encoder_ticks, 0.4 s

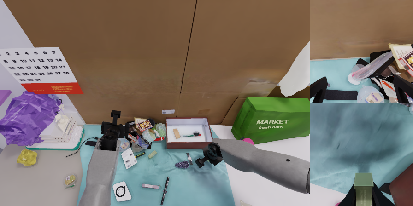R joints -40 -45 87 79 32 -18 53, 478 -260 60, 10 -12 -99, 87 50 3, 19. L joints -6 8 -1 -99 -1 41 -1, 594 271 246, 79 8 -61, -2 -99 -15, 89. Torso joints -75. Base. Camera 158 60 968, 63 1 -77, 1 -100 -1
1596,1541,3035,2952,2413,1842,2649,19,1977,2134,2036,922,2035,2510,2039,89,-75,0,0,2048

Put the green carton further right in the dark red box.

1584,1491,2981,3032,2361,1785,2667,0,1977,2134,2036,922,2035,2510,2039,90,-75,0,0,2048
